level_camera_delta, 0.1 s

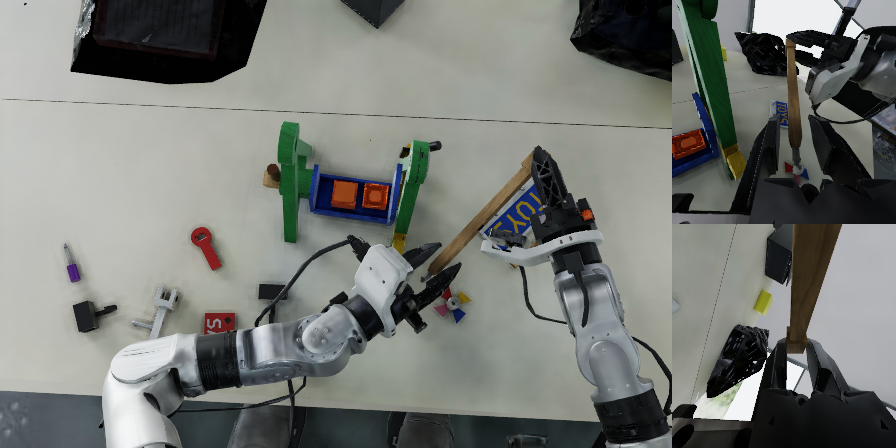R 231 669 238, -19 10 98, -45 -89 0, 18. L 124 714 134, 80 15 57, 59 -31 -74, 29. Camera 834, 0 97 24, 100 0 0

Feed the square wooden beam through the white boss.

R500500500500500500482 L505500506500500500499
